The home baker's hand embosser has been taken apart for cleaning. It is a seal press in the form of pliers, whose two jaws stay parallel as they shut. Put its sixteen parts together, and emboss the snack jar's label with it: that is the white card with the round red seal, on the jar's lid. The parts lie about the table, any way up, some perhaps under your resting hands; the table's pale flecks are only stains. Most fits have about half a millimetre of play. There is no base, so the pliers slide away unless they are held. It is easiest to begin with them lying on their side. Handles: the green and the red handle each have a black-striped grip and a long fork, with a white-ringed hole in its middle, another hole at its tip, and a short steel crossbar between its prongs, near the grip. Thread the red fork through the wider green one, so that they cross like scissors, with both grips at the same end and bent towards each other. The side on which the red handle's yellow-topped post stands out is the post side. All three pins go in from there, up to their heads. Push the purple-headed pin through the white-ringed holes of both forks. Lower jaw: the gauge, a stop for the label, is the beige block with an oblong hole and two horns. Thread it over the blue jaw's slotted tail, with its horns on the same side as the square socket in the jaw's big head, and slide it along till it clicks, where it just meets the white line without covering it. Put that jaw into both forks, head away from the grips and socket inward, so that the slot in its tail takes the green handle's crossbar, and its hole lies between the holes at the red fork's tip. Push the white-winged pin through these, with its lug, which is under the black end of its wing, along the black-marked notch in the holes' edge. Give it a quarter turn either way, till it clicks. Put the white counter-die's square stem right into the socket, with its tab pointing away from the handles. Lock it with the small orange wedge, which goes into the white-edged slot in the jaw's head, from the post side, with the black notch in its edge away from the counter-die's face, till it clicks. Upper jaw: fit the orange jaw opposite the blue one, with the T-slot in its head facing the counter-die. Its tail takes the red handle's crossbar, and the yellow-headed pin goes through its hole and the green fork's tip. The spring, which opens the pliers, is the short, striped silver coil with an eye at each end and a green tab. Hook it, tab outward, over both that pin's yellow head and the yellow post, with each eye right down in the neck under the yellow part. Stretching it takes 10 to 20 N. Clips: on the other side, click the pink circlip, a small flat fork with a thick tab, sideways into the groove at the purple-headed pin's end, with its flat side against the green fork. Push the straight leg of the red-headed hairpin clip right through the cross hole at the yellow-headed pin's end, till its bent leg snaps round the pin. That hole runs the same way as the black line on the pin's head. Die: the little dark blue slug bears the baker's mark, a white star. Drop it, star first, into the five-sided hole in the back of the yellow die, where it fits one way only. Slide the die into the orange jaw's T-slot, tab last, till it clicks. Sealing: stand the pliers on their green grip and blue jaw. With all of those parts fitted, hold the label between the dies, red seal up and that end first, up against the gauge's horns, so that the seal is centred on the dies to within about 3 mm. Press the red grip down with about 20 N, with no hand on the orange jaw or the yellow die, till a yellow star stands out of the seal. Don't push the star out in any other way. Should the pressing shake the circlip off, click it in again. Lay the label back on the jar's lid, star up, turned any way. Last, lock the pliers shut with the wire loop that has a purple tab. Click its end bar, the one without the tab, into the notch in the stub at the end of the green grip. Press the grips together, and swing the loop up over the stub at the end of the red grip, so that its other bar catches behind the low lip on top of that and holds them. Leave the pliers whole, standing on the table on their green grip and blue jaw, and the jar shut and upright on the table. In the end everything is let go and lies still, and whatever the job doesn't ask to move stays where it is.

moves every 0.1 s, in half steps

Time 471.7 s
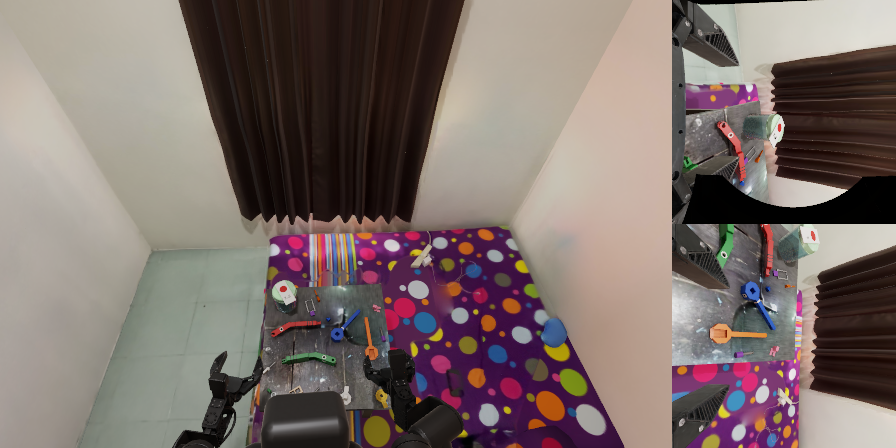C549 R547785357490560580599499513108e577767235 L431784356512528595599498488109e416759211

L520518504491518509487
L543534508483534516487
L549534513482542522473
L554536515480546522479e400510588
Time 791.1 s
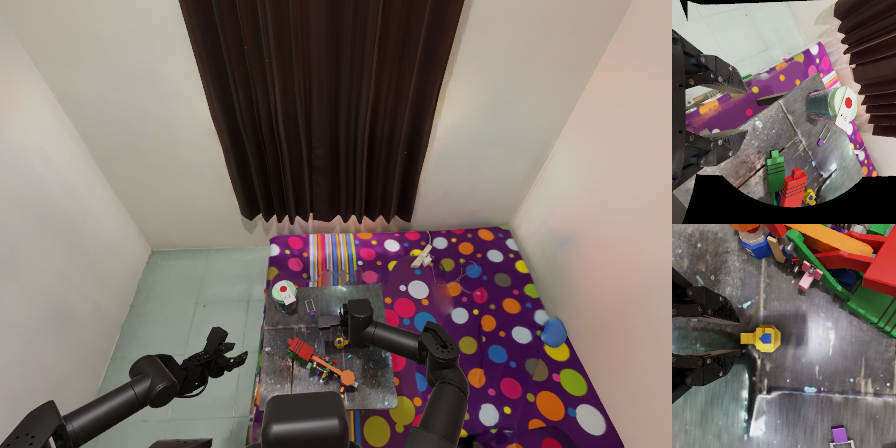C549 R521826382500600501491499600035e575731326 L424797359531577556587500451051e358706265

R495544492
R498528498
R498518498
R498508500500500500465
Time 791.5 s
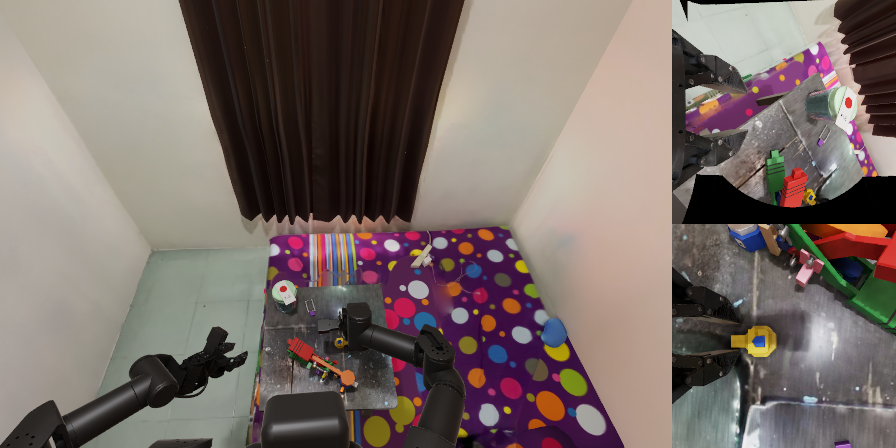C549 R521832381500600500491500600030e573734325 L424797359531577556587500451051e358706265

R498504500500500500465
R498502500500500500474
R498500500500500500485
R500500500500500500485
R500502500500500500485
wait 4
R500472498 L522500504499518506500
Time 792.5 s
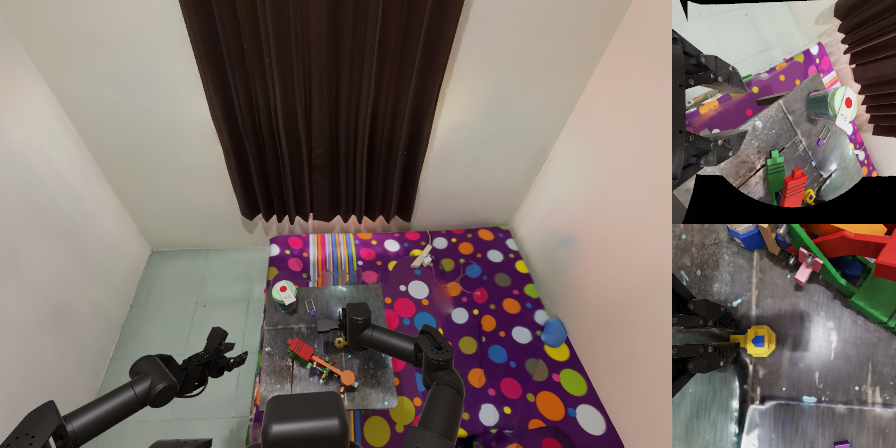C549 R521831381501600500491500600016e574733325 L424798358532578554586500449051e359708266

R502446496 L543500508497538514500
R507416487502506502490 L554490521498544516506
R512402473502510504490 L557488525498544516506
R514398460502514504490 L563486526499550516508
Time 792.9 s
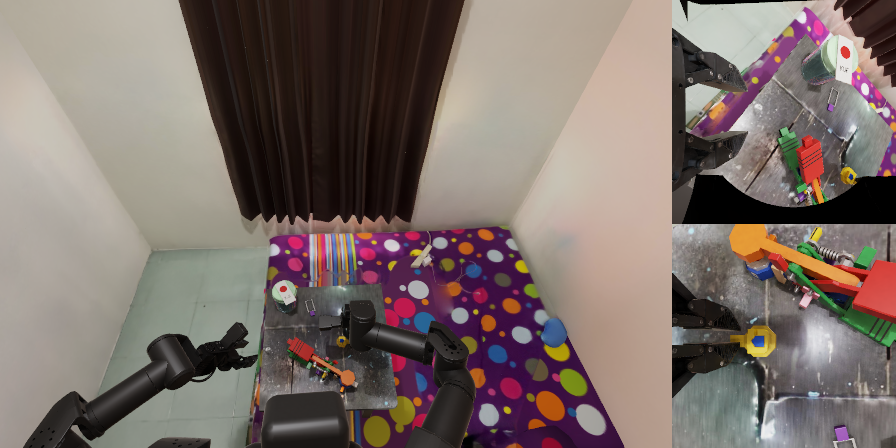C549 R523816376500600500497500600016e581727324 L434799360537584539564508423056e362722276

R520400452502516504490 L567488524498552516506
R526420431503522506490 L568494518496552518507
R532438417503528506490 L568494518498554518505
R537472402501526510490 L566496516496554518507
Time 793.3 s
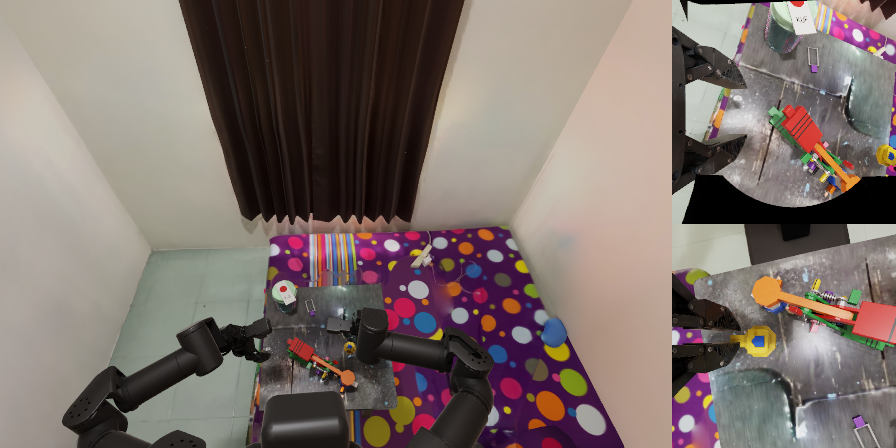C549 R529801361496600501514500599015e590723320 L448798363537590521527511404063e370729292

R521494440503516506490 L537498511497530512505
R529498441504524500490e526438496 L537498511499532512500
R532512429506532499490e532464481 L549500511496546518500
R546534395504540502490e553496447 L566498514496554520500
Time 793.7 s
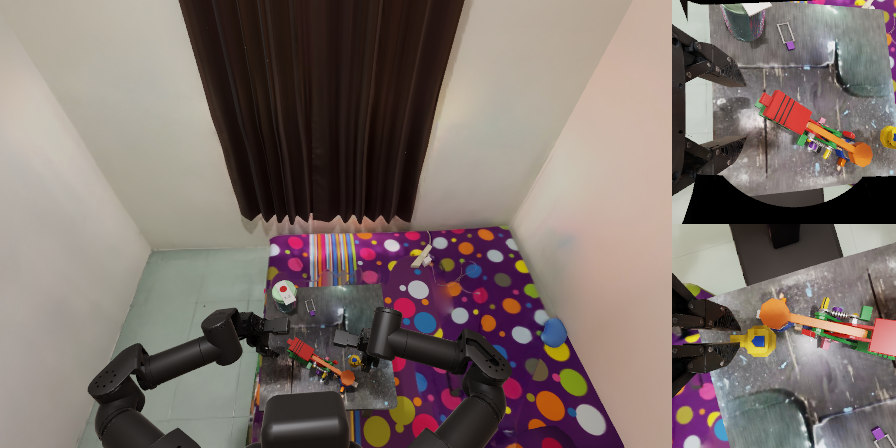C549 R533804350494600503525499597016e597720315 L457798364531595507497509400067e378726305

R550564389502540504490e560514430 L558498517496552520500
R548590389500540504490e559526420 L552500517496548518500e562484566
R530586417498530502490e535528447 L544500516498540516500e557490551
R507566451494512499490 L537500513497534512500
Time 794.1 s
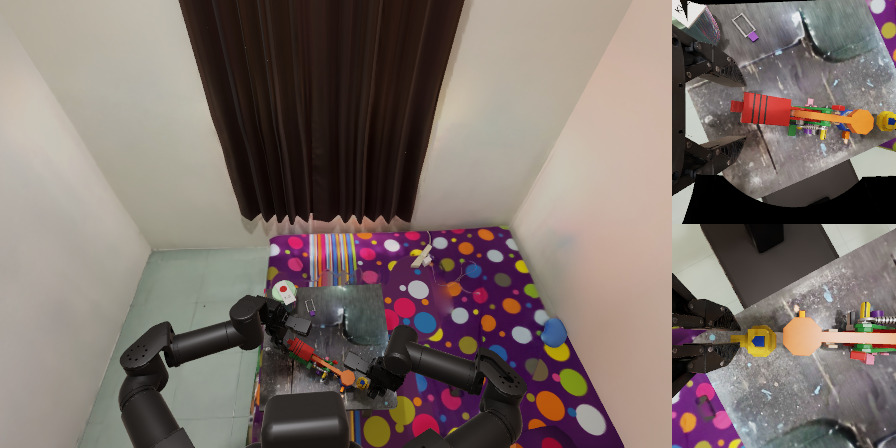C549 R539818335493600506544498590016e604723305 L468798366520598496463503407067e389723318

R489532491 L525498510499522510500
R491522495498502500490 L515498509501514506500
R496510498 L508500503500508502500
R500504498
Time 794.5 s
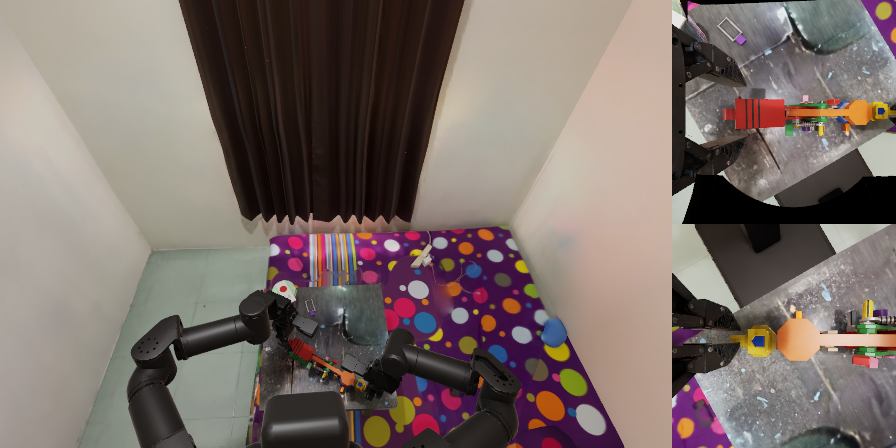C549 R537822335493600505545499589016e603725306 L470798368516599494455502411067e393722322

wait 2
L498504498
L493508495502498500500
L499532492
L505556491
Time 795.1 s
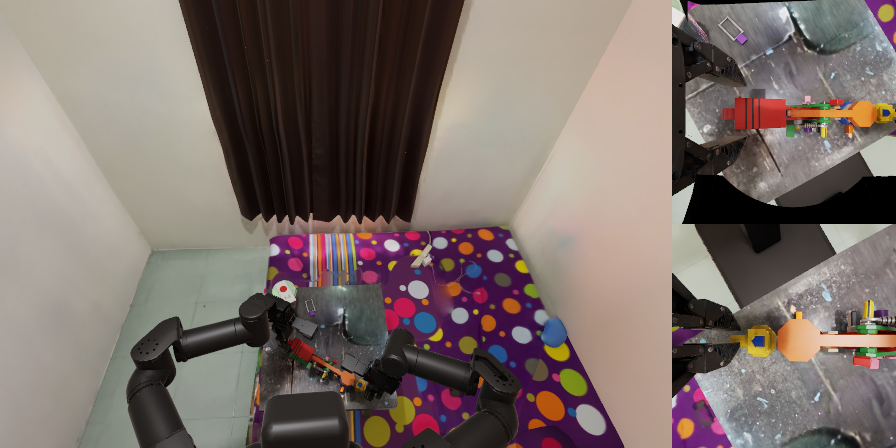C549 R537822335493600505545499589016e603725306 L470800368516599496455503411067e393723321

L507556491
L507544493
L506528495
L504520496
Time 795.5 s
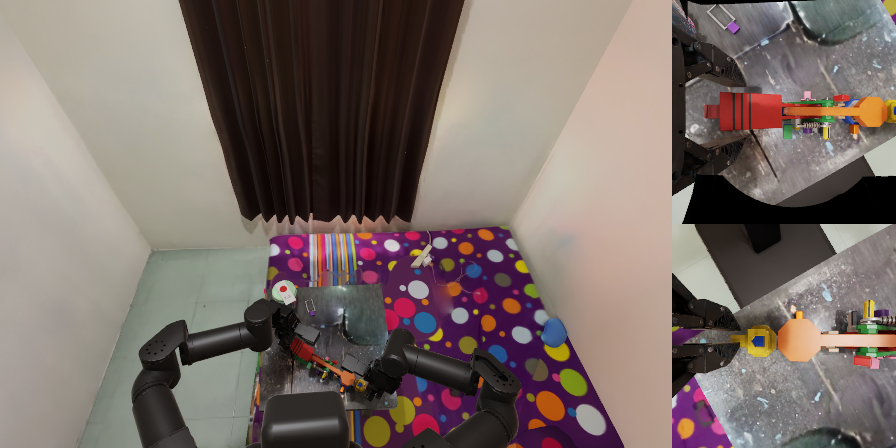C549 R538822335493600505545499589016e603725306 L471810366516599495455502410067e395727321

L502510498498500500460
L502504498498500500460
L502502498500500500460
L502502498500500500460
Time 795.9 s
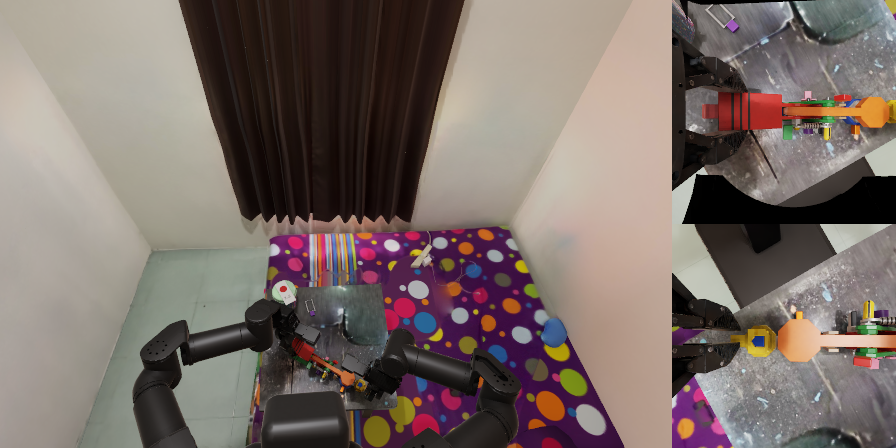C549 R538822335493600505545499589016e603725306 L471810367516599494456502410048e395727321

L502502498500500500460
L502502498500500500460
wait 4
R492500503
R486502503
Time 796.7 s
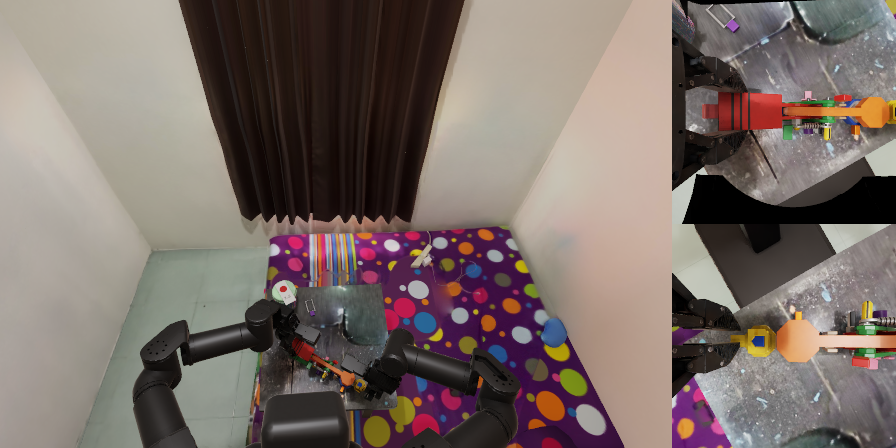C549 R537822335493600505545499589016e603725306 L471811366516599495456502410048e395727321

R484500505
R486500505498502498490
R489500507e488488521
R487498511e490482519
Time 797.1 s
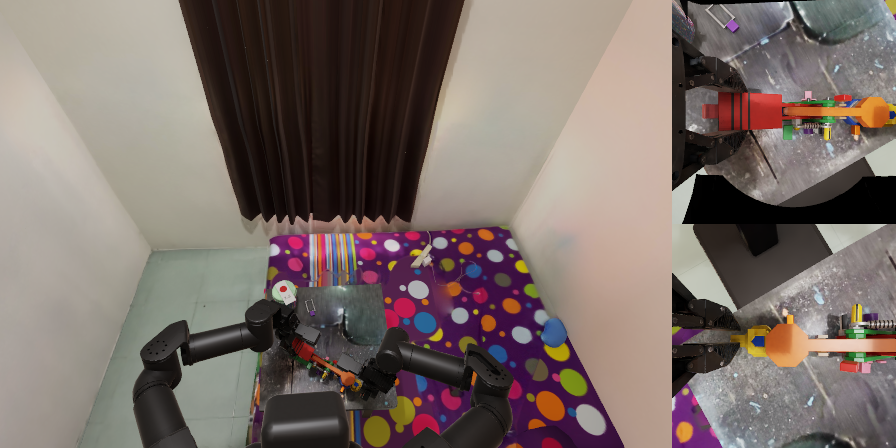C549 R534823335493600504546500589016e600726309 L472811366516599495456502410048e395727321

R491496511
R489496511
R493498507
R496498504
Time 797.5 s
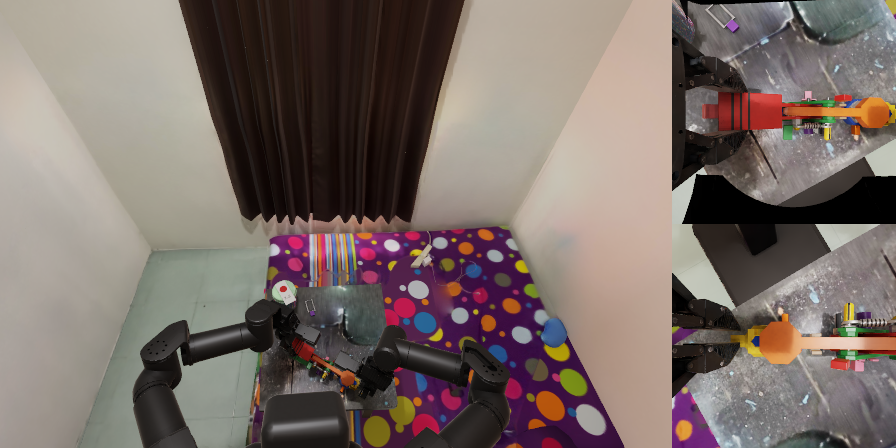C549 R533822336494600504546499589016e599725311 L472811366516599495456502410048e395727321

hold
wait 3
R493498507
R483498510
R479498512
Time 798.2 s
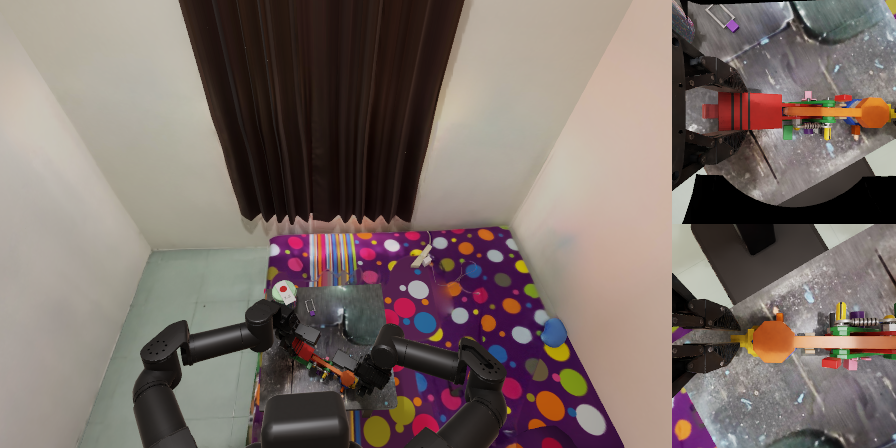C549 R531822337494600504546499589016e597725313 L472811366516599495456502410048e395727321

R483498510
R485498507e489486515
R481498510e490484517
R485496509
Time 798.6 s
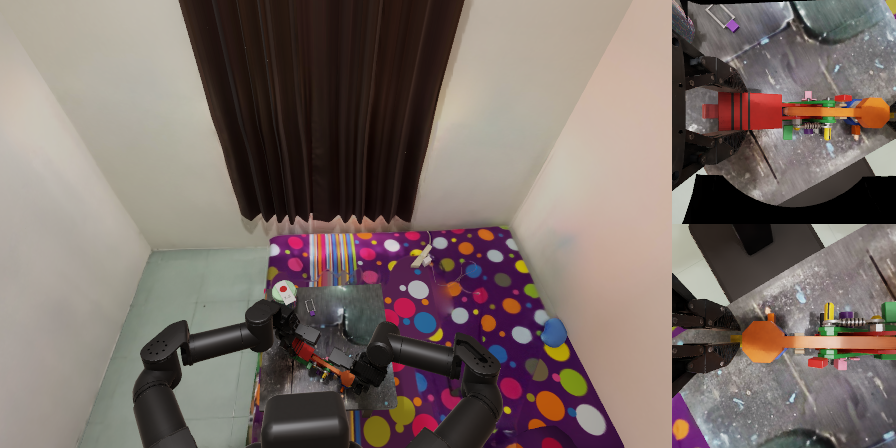C549 R528822339494600504546499589016e594724316 L471811366516599495456502410048e395727321

R487498507
R489498507
R492498505
hold
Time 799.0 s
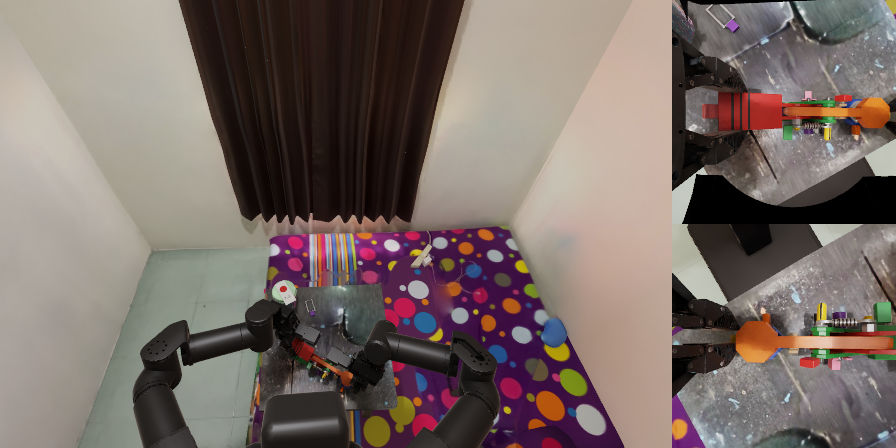C549 R526822339494600504546499589016e593724317 L471811366516599495456502410048e395727321

hold
hold
R500500502500500500514 L500500500500500498514
R500500502500500500509 L500500500500500500513
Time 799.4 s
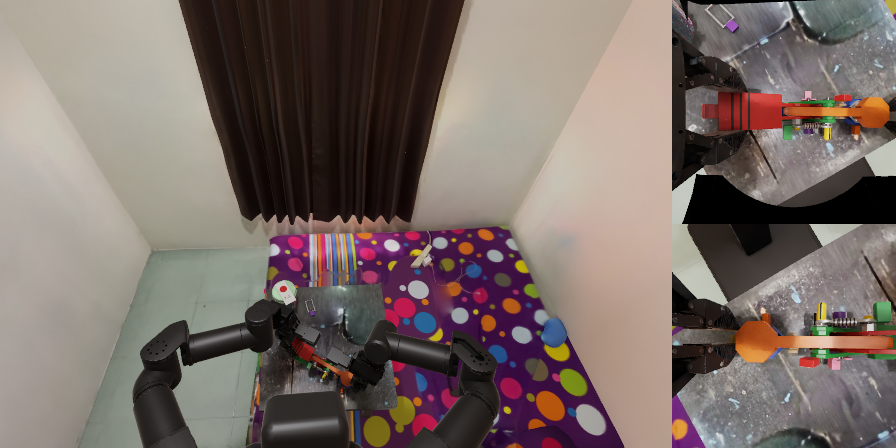C549 R526822340494600504546499589019e593724317 L472811366516599494455502410052e395727321

R500498500500500500507 L498500500500500500511
L497496506500498500505
L497496508
L497496508
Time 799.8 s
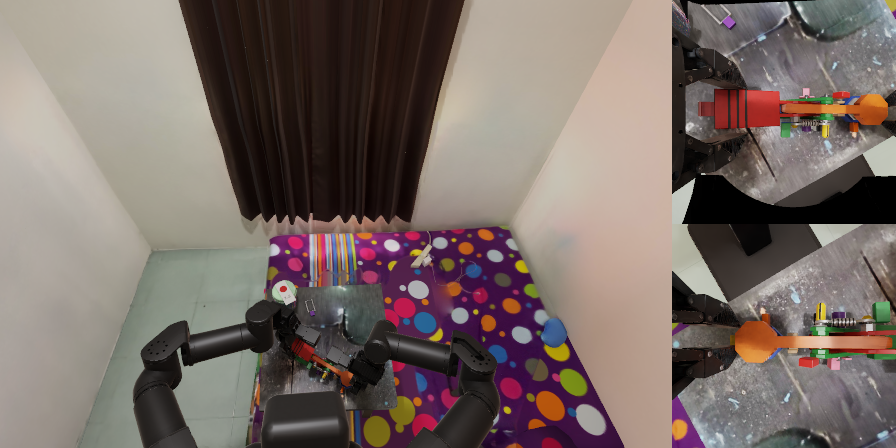C549 R526821340494600504546499589023e593723317 L472811365516598493455501411059e395728321

L497496508
L497496506
L491468509
L485440511
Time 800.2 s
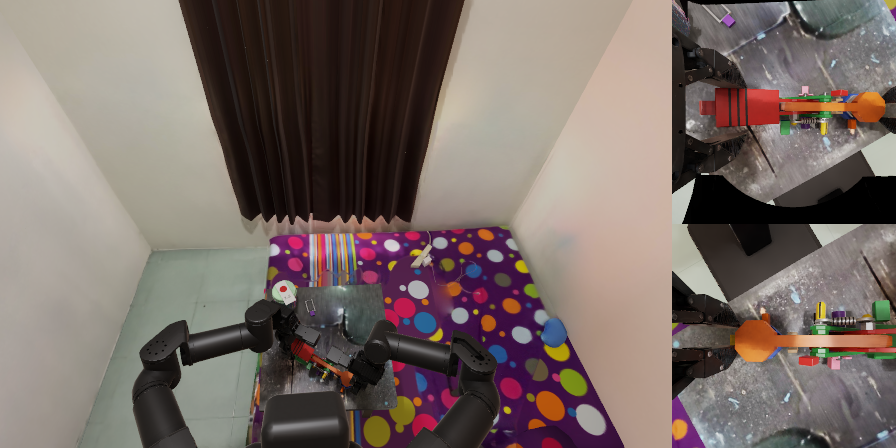C549 R526821340494600504546499589023e593723317 L471808365516598492455500411060e394727320

L475438516506486495500
L467454511507474491500
L454476500507462485500
Re500484504 L447486497506454481500
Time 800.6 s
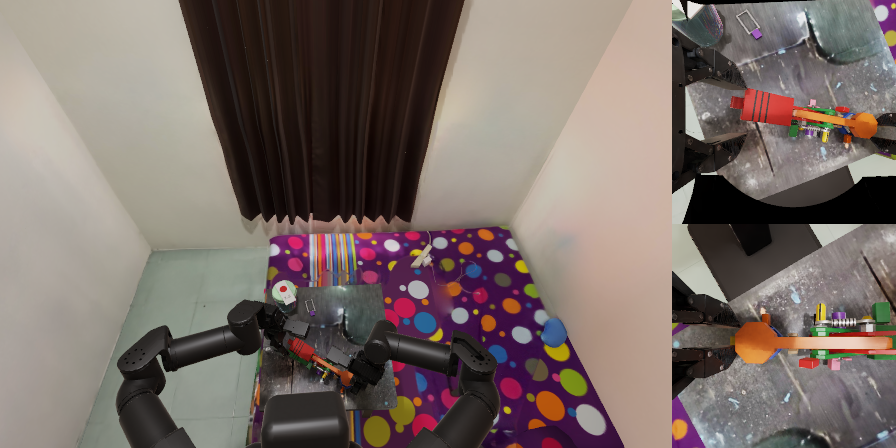C549 R526821340494600504546499589023e593723317 L464801365525597500475507403060e385725314

Re501482506 L437492494504448482500
L437490494506444479500
L433490492506444479500
R498502498 L431490490506444479500
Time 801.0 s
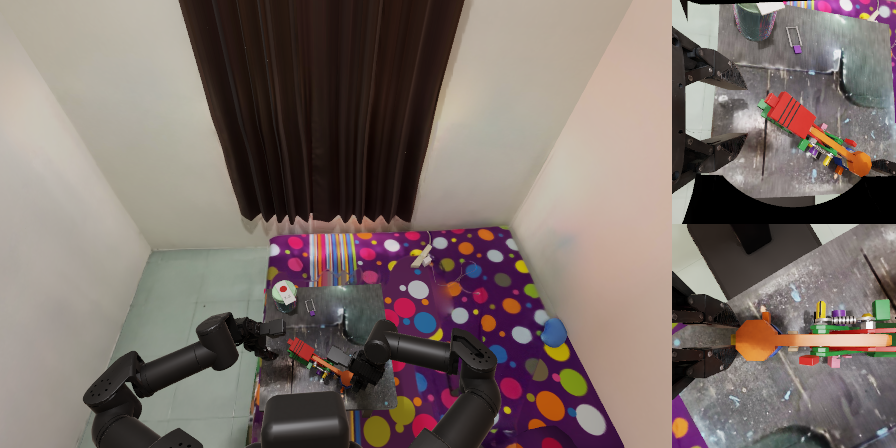C549 R526821340494600504546499589023e593721318 L452800363536592516516511402060e373730297

R498502498 L431492492506442479500
L429492493506442481500e467524403
L427492493506442481500e471516400
L427494491506442479500
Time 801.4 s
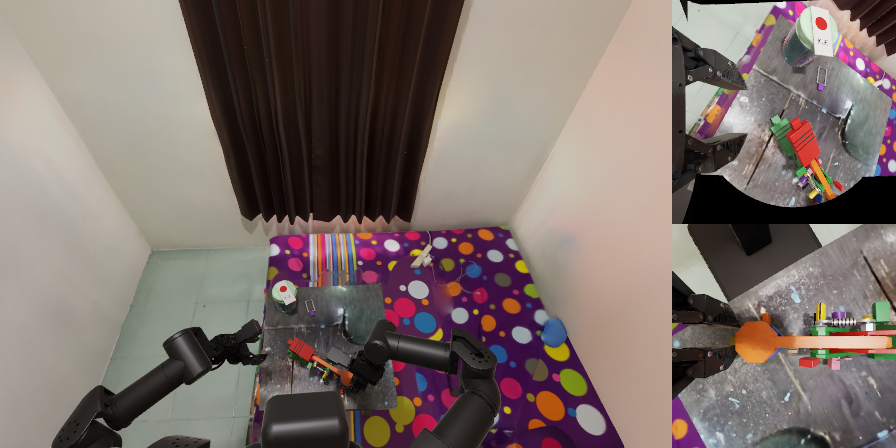C549 R526821340494600504546499589023e593721318 L440798361539584536557509418060e366733278

L425496493504444482500
Re500488504 L427498491504448484500
Re500486504 L437498492505456487500
L445504489501464490500
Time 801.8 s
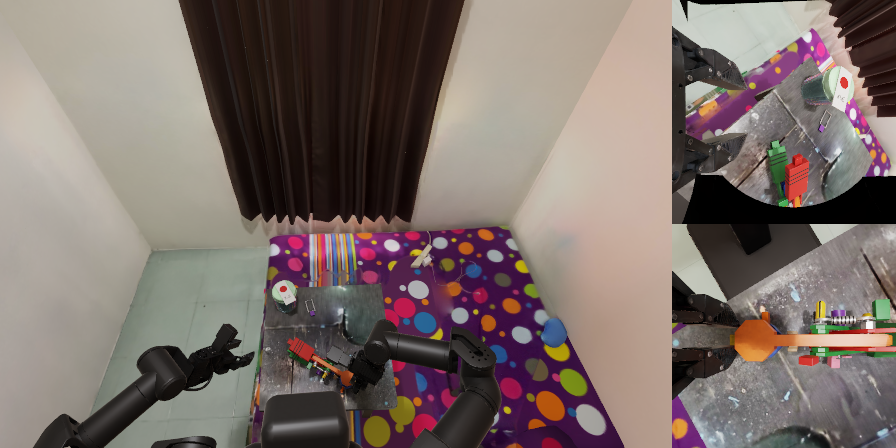C549 R526821340494600504546499589023e593720319 L428797360534578553582502443060e361726263

L463504491499476492500e500502456
R498500496 L473504494500486498500e507522465
R498500496 L486496501502492500500
L492494505
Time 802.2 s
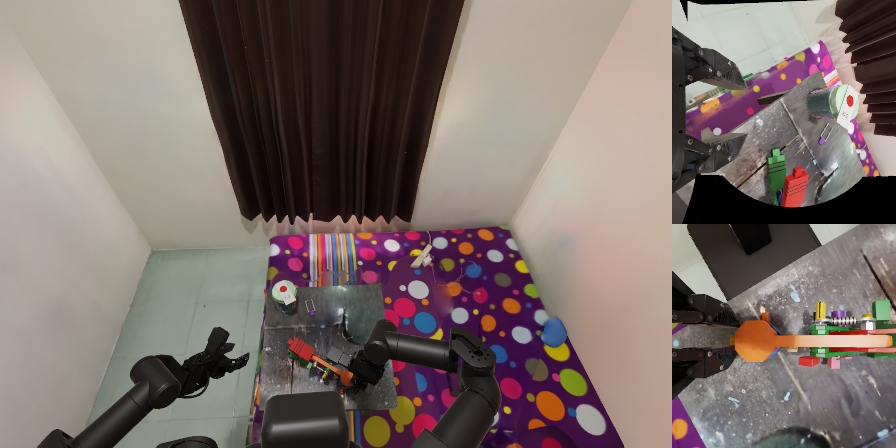C549 R526821340494600504546499589023e593720319 L425797358531577555587499451060e362727257

L494496505
L494496505
L494496505
L495496507
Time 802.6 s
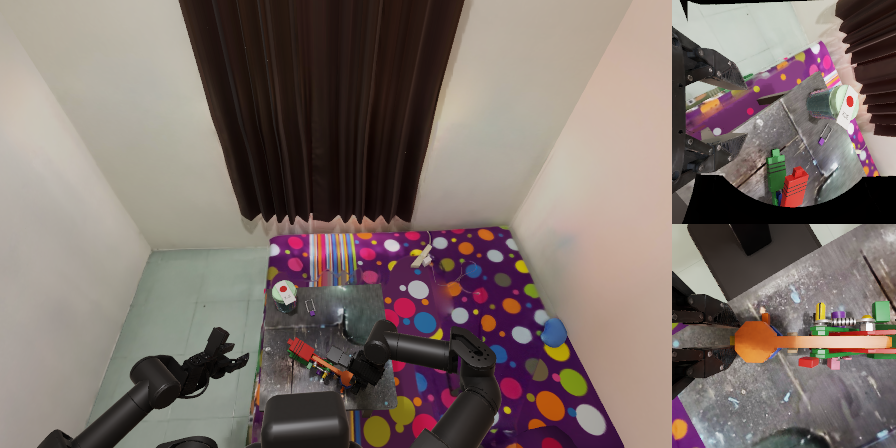C549 R526821340494600504546499589023e593720319 L424797358531577555587499451060e362727257

L494496505
L494496505
L494496505
L495496507
L497496506
L497496506
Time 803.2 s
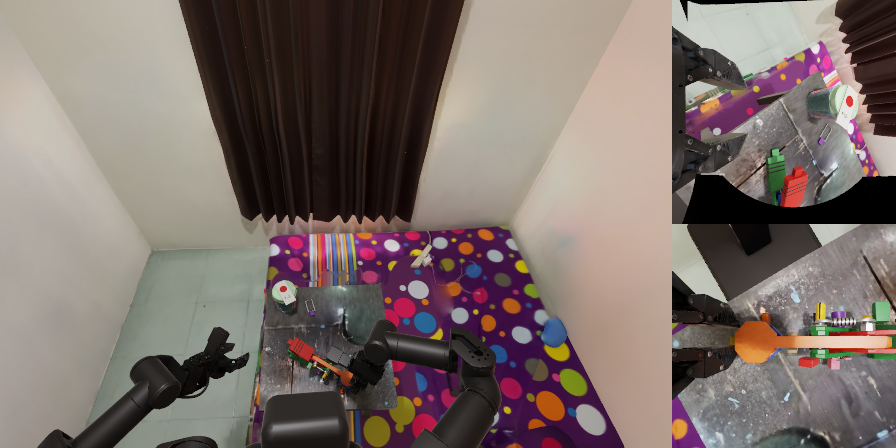C549 R526821340494600504546499589023e593720319 L425797358531577555587499451060e362727257

L494498505
L494496505
L494496505
L495496507
R502472500 L495496507
R502444498 L495496507
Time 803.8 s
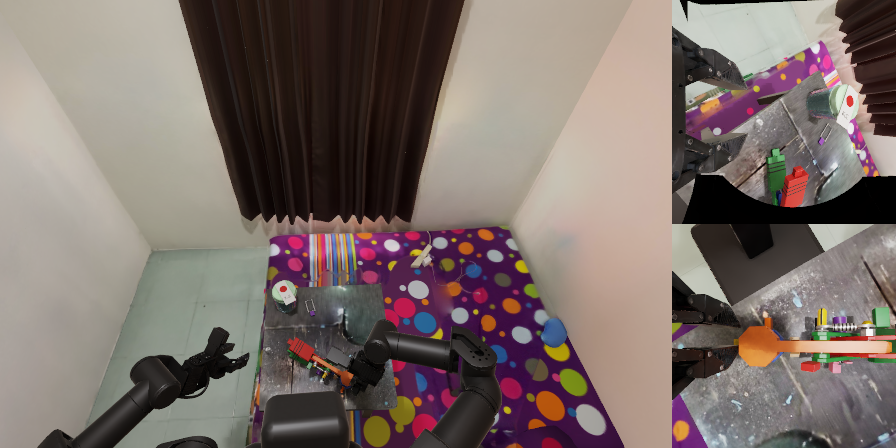C549 R526818338494600503546500589023e593718319 L425797358531577555587499451060e362727257

R490422523507502505500 L494496505
R475414538511506507500 L494496505
R459410556513510511509 L495496507
R446408567515512515509 L495496507
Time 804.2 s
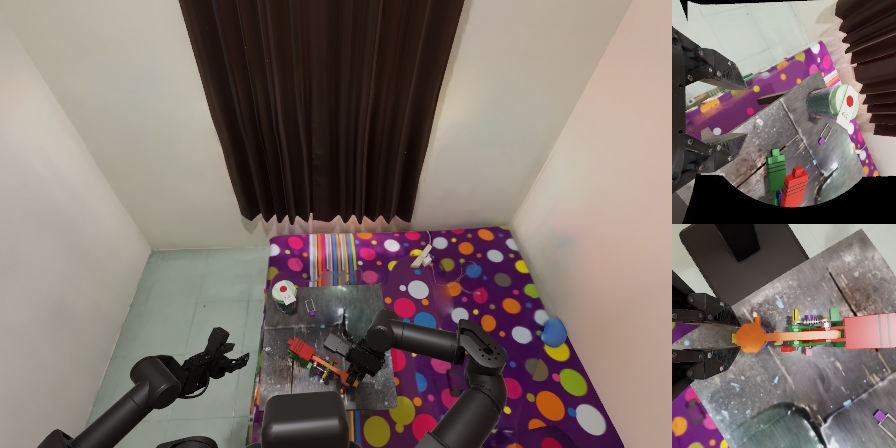C549 R520802345488599509550498586027e593711320 L425797358531577555587499451060e362727257

R433422583518516516514 L495496507
R426438587518518516510 L494496505
R420460590518518518514 L494496505
R418472592520518520510 L494496505
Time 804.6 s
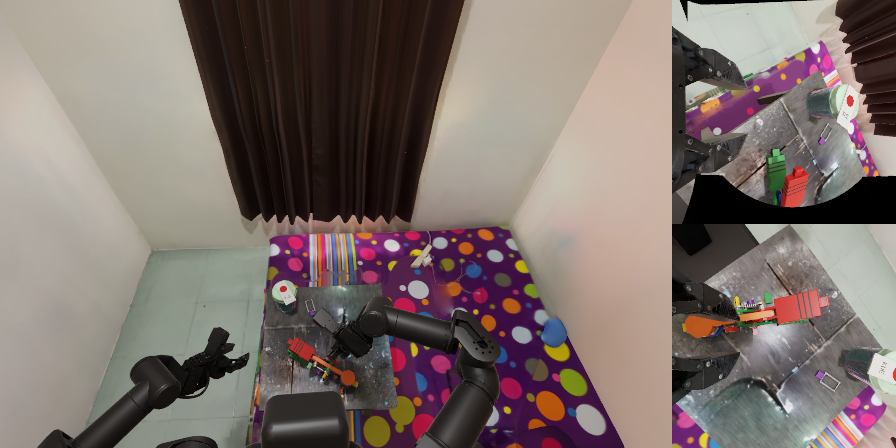C549 R504790363478595524562495579042e588709324 L425797358531577555587499451060e362727257

R418486590518520520514 L495496507
R416496586516520521510e458546520 L495496507
R416504586518520520512e452556519 L495496507
R411510585516520523508 L494496505
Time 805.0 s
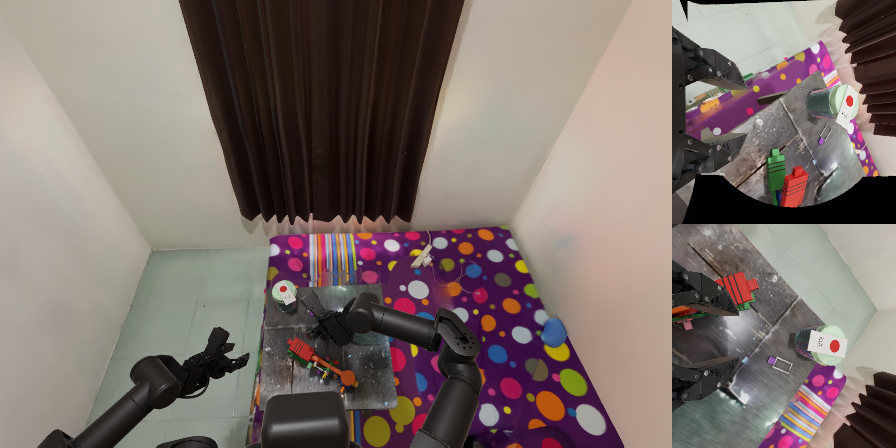C549 R487789382469586541573494568056e579716328 L425797358531577555587499451060e362727257

R415516584516520521505 L494496505
R417520584516520521500 L494496505
R426524571514516517500 L495496507
R437526560509514515500 L495496507
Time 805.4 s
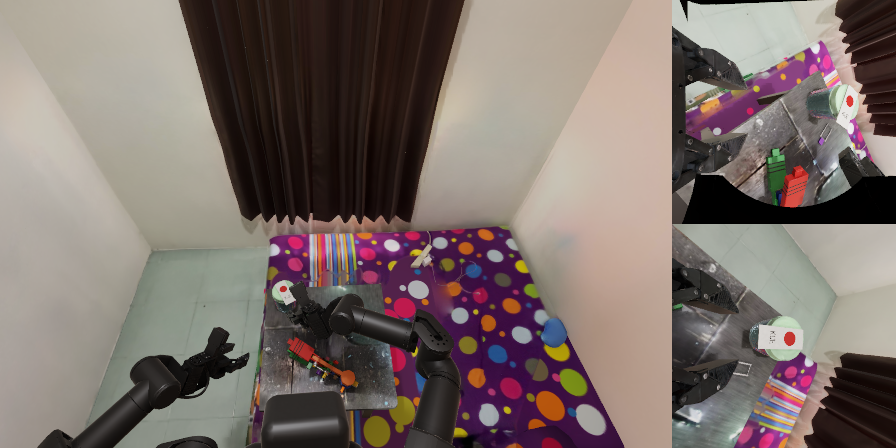C549 R470792399464575555582498557059e568725331 L425797358531577555587499451060e362727257

R456520542507510511500e456540498 L495496507
R472518527505506506500e470532497 L494496505
R487508513 L494496505
R496502504 L494498505
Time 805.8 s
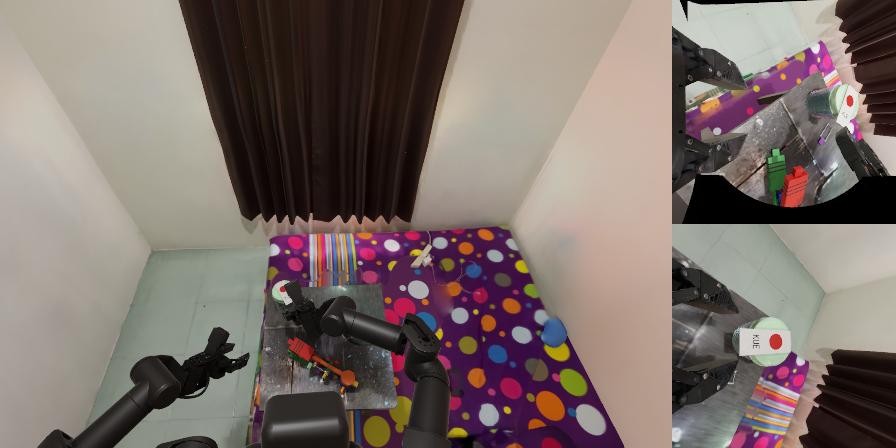C549 R465795403463572558584499554059e562730331 L425797358531577555587499451060e362727257

R500498504 L495496507
L495496507
R502498504 L495496507
L494498505
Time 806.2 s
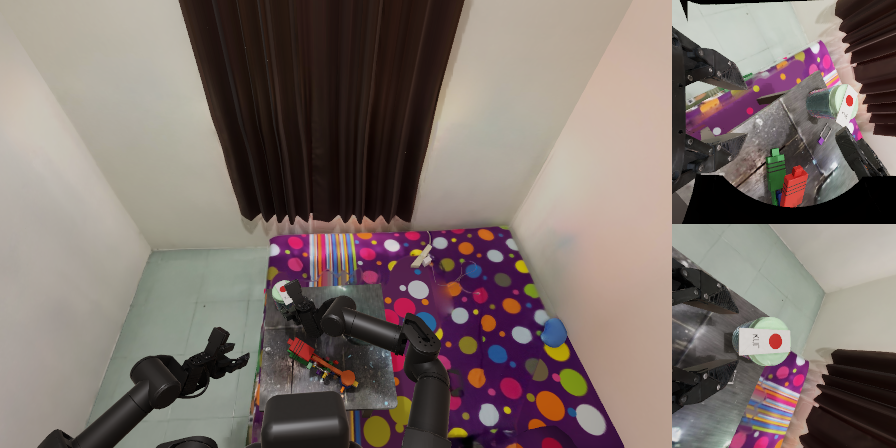C549 R465795403463572558584499554059e562730331 L425797358532577555587499451060e362727257

L492496505
L492496505
L495496507
L495496507
